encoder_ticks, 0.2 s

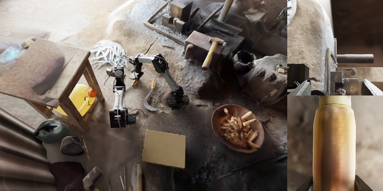R joints 40 137 108 -65 -20 -101, 356 9 13, -23 25 -94, 77 63 -2, 31. L joints -8 48 32 13 -5 -88, 324 159 304, 97 -23 -6, 5 -5 100, 45. Camera -560 301 1280, 49 -19 -85, -37 -93 0
2502,3611,3277,1303,1826,900,31,1958,2597,2409,2195,1989,1047,45

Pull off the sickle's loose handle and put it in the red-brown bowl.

2496,3569,3320,1232,1820,924,0,1959,2596,2410,2194,1990,1047,45
